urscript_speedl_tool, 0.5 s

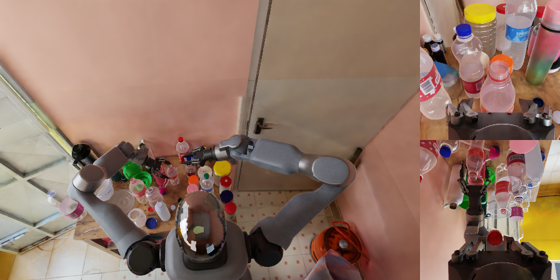R -145 976 549, -86 50 10, -10 4 -99, 28. L -255 1272 636, 71 71 -7, -11 1 -99, 79. Camera 1407, -2 83 56, 100 2 0

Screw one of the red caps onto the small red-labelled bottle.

speedl(in_tool([0.000, 0.000, 0.000, 0.00, 0.00, 0.00]), a=5) # right
rq_move(224) # right
speedl(in_tool([0.001, 0.001, 0.024, 0.00, 0.00, 0.00]), a=5) # left
rq_move(58) # left
